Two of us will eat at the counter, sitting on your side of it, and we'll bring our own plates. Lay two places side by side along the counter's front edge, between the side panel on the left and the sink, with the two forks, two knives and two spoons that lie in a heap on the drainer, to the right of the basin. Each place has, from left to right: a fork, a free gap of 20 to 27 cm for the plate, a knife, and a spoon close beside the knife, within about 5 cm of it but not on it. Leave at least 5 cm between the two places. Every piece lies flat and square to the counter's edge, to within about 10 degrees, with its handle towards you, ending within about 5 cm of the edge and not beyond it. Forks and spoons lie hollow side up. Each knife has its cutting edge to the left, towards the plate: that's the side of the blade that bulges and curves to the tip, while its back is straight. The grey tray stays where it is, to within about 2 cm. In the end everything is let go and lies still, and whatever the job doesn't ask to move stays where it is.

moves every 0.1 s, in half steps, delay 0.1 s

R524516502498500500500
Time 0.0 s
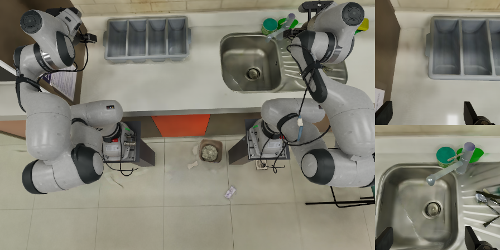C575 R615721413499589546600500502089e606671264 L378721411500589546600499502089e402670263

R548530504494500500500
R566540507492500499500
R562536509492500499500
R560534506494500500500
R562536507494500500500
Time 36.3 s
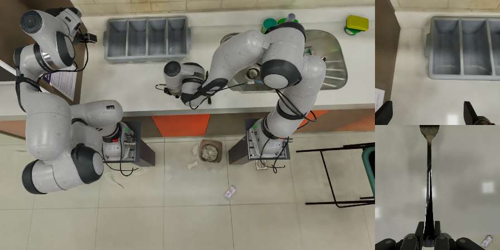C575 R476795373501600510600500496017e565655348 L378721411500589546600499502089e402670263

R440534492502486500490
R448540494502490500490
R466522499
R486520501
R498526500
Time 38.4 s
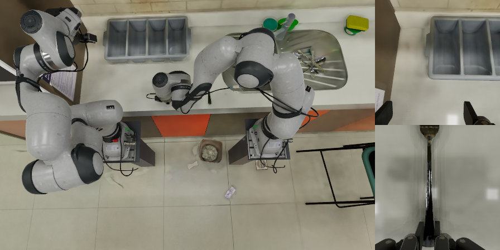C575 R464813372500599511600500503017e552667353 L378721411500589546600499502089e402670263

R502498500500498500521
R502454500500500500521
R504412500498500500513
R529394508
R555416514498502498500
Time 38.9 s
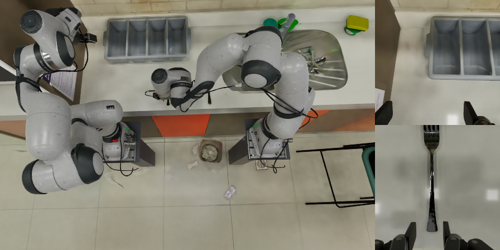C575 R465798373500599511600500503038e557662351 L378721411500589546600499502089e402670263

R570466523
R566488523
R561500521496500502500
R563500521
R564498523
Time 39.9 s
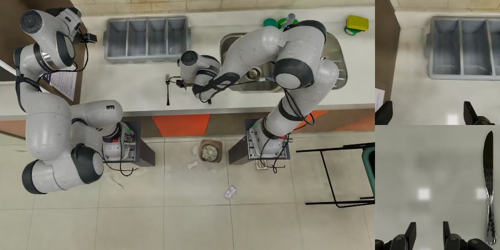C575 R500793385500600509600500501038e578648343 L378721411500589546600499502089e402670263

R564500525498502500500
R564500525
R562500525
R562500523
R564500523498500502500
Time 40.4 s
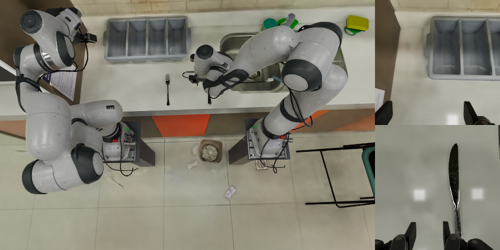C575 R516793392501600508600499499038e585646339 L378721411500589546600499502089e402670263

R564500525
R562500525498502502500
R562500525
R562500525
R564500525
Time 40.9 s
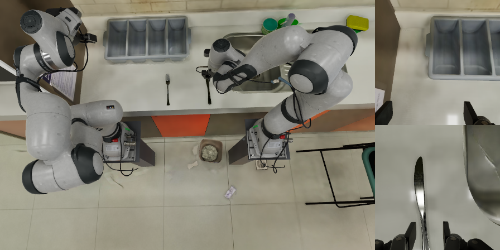C575 R531793397501600507600500498038e590644336 L378721411500589546600499502089e402670263

R562500525
R562500525498502500500
R564500525
R564500527
R564500525
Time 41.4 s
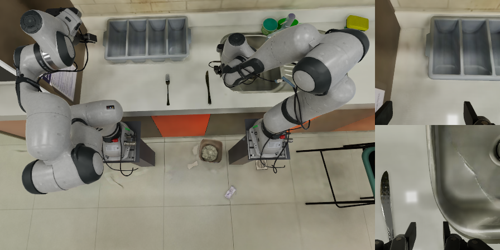C575 R550793404501600506600499497038e595643335 L378721411500589546600499502089e402670263

R562500525500500502500
R562500525
R564500525500502502500
R564502525
R564502525
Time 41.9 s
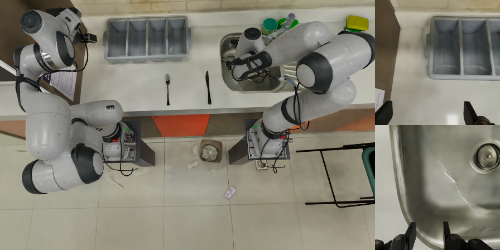C575 R567794411500600506600500495038e599643335 L378721411500589546600499502089e402670263

R564500525498500500500
R564500525
R564500525
R566502527500500500500
R566504525
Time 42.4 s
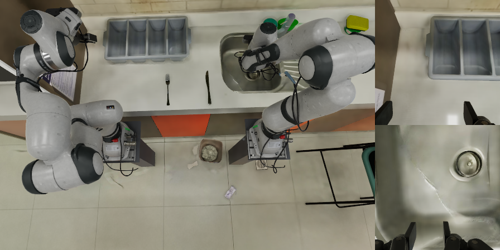C575 R583794416500600505600500494038e602643336 L378721411500589546600499502089e402670263

R566504527498502500500
R564504527
R564502527
R564502525
R566504523
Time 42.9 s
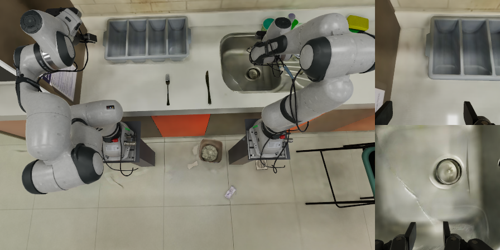C575 R600794422501600504600500493038e604644340 L378721411500589546600499502089e402670263

R566504525498502500500
R564504525
R564502525
R566502525
R566504525498500502500
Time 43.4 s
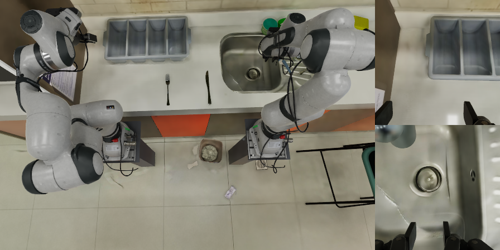C575 R617795428501600504600499492038e606645346 L378721411500589546600499502089e402670263

R566504525
R564504525498502502500
R566504523
R566504523
R566504525
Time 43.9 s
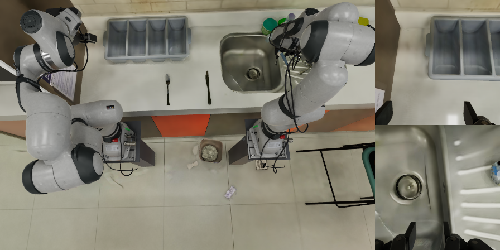C575 R634795434500600503600500490038e608648353 L378721411500589546600499502089e402670263

R564504523498500500500
R566504523
R566504525498502500500
R566504523
R566504523
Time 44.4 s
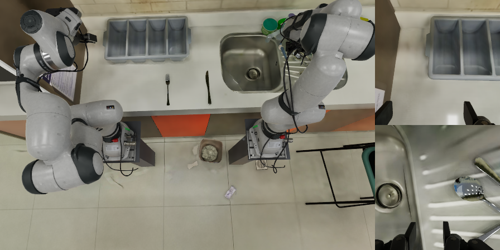C575 R652796439501600501599499489038e611651361 L378721411500589546600499502089e402670263

R566504523
R566506523500502502500
R566506523
R564504525
R564504525498500502500
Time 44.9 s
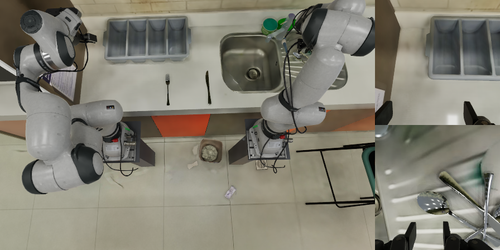C575 R669797444501600501599499488038e616656368 L378721411500589546600499502089e402670263

R564506523
R566506525
R560504523
R537502515
R527504512500500500500
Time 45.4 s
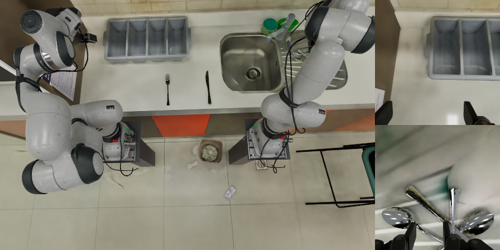C575 R684798448500600500599500487038e621662375 L378721411500589546600499502089e402670263

R525504514
R533504513
R527504510498500502500
R519502509
R513502511
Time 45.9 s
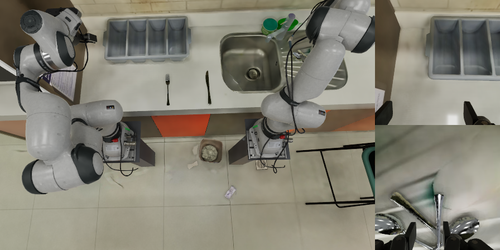C575 R690798450500600500599499487038e624665377 L378721411500589546600499502089e402670263

R516502507
R514502505
R514502507
R512504507
R508504507
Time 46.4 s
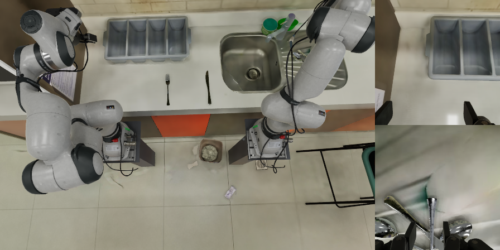C575 R694798451501600499599499487038e626666378 L378721411500589546600499502089e402670263

R504502504
hold
hold
hold
hold
hold
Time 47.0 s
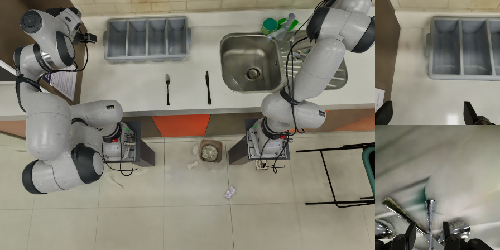C575 R694798452500600499599500487038e626669380 L378721411500589546600499502089e402670263

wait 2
R498522500490504501500
R496544498480504502500
R500558502474504502500
R504550504478504502500
R506524500486502501500
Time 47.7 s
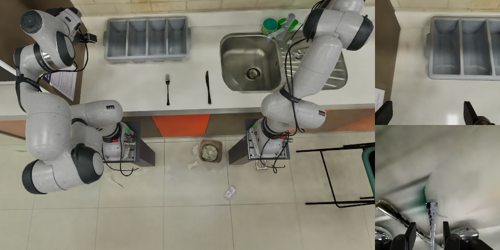C575 R693808452497599487599501484038e627675386 L378721411500589546600499502089e402670263

R506518498
R502520496
R500524498
R500522500
R500514502
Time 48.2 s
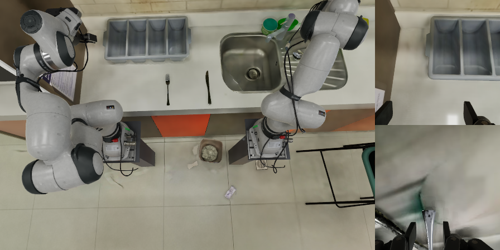C575 R693814451497598482599500484038e629681390 L378721411500589546600499502089e402670263

R502506502
R502510502
R502512502
R502514500
R502512500
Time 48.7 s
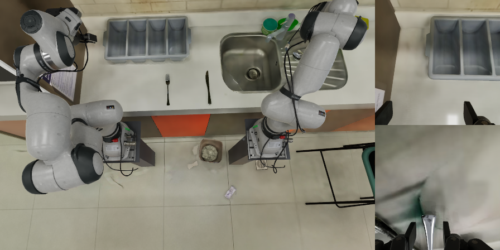C575 R693817451497598482599500484038e629683390 L378721411500589546600499502089e402670263

hold
hold
hold
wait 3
R500498500500500500462
R500498500500500500462
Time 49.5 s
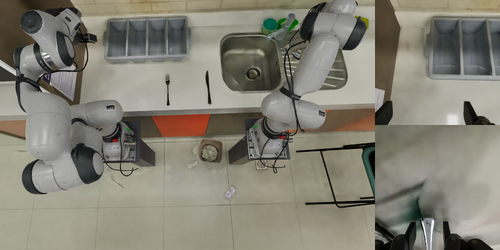C575 R693818452497598482599500484035e630683391 L378721411500589546600499502089e402670263

R500498500500500500465
R500498500500500500474
R500490500500500500483
R500484500500500500484
R500452498500500500484
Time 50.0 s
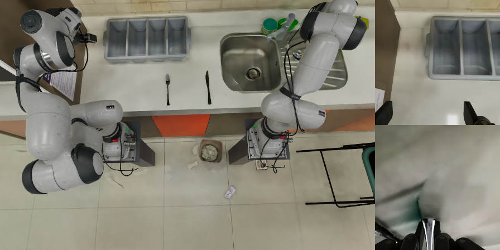C575 R694816452497598483599500484017e629681389 L378721411500589546600499502089e402670263

R500426496
R498408496
R496414496
R498458496
R498490496
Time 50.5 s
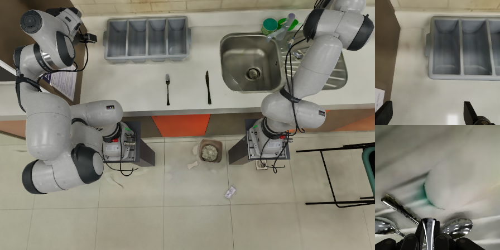C575 R694797452497599483599500484017e627674385 L378721411500589546600499502089e402670263

R500508496
R502504498
hold
hold
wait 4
R471496490 L512522503496492500460
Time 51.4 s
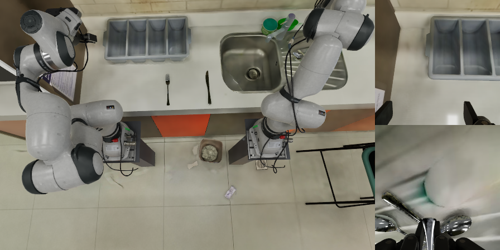C575 R694798452497598483599500484017e626672383 L378721411500589546600499502089e402670264

R443490480 L524546504492484499460
R426486474500508500490 L533560509490480501460
R432488475500514498490 L529554510492480499464
R440492475500516500490 L527550508492480499474
R438492477500516500490 L529552508492482499484
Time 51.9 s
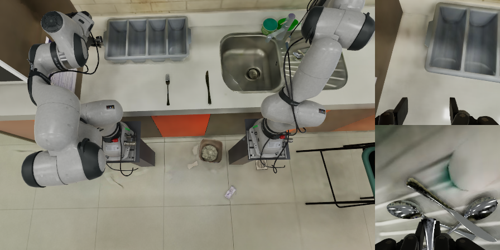C575 R678796446495598482597500476017e620664378 L385734412494592538598499519047e405665269

R434490477500518500490 L533552509492482499493
R436490477500518498490 L535550509492480497500
R434492475502518498490 L537548509490480497500
R436490477502516500490 L539546509490482497500
R436488475500516500490 L543542511492482497500
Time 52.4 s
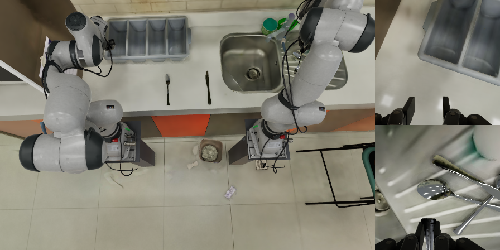C575 R660793440493598483592500460017e614657370 L394748414490595528594499535040e407658278

R437488479500518500490 L545540511492480497500
R433490479500518498490 L547538510492480497500
R433492479500518500490 L549536512492482495500
R435492479500516500490 L551532512492482495500
R435490481502516500490 L553530512492480495500
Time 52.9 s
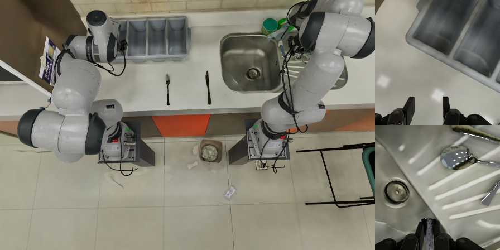C575 R643790434490598483584500446017e610651360 L407758415489598519586499551040e409652290

R433490481502518500490 L555526514492480495500
R431490481500518500490 L557524512492482495500
R433492485500518500490 L557520510492482495500
R433492487500518500490 L559518510492480495500
R431492485502518500490 L559514510492480493500
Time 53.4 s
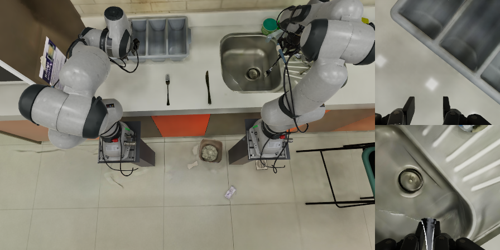C575 R625788429487598485574499433017e607647351 L421763418491599511575500566040e411647303

R431492485502518500490 L561514511492482493500
R431492487502518500490 L562508509492482493500
R431492489500516500490 L562506509492480493500
R430492491500516500490 L561504511494480494500
R428494493500518500490 L561504511494482494500
